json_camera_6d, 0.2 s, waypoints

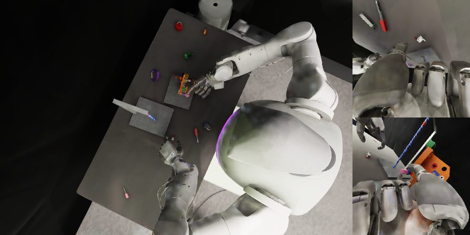R 61 -118 986, -70 68 -24, 5 -28 -96, 28, tips -52 -68 199, -49 -103 198, -29 -70 100, -9 -76 95, 8 -85 85. L -20 126 1012, 11 -22 97, -95 -31 4, 51, tips -51 67 197, -50 129 197, -23 78 97, -4 79 90, 17 85 83. Camera 1089, 0 -9 -100
{"right": {"position": [0.061, -0.118, 0.986], "rotation": [0.717, 0.679, -0.159, 0.054, -0.282, -0.958], "gripper": 0.028, "thumb": [-0.052, -0.068, 0.199], "index": [-0.049, -0.103, 0.198], "middle": [-0.029, -0.070, 0.100], "ring": [-0.009, -0.076, 0.095], "little": [0.008, -0.085, 0.085]}, "left": {"position": [-0.020, 0.126, 1.012], "rotation": [-0.293, 0.924, 0.244, -0.950, -0.311, 0.035], "gripper": 0.051, "thumb": [-0.051, 0.067, 0.197], "index": [-0.050, 0.129, 0.197], "middle": [-0.023, 0.078, 0.097], "ring": [-0.004, 0.079, 0.090], "little": [0.017, 0.085, 0.083]}}

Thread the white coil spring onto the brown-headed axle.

{"right": {"position": [0.061, -0.118, 0.986], "rotation": [0.716, 0.680, -0.159, 0.055, -0.282, -0.958], "gripper": 0.029, "thumb": [-0.052, -0.069, 0.199], "index": [-0.049, -0.102, 0.198], "middle": [-0.029, -0.070, 0.100], "ring": [-0.009, -0.076, 0.095], "little": [0.008, -0.085, 0.085]}, "left": {"position": [-0.019, 0.124, 1.022], "rotation": [-0.286, 0.927, 0.244, -0.952, -0.303, 0.035], "gripper": 0.024, "thumb": [-0.045, 0.081, 0.193], "index": [-0.043, 0.111, 0.193], "middle": [-0.023, 0.078, 0.097], "ring": [-0.004, 0.079, 0.090], "little": [0.017, 0.085, 0.083]}}
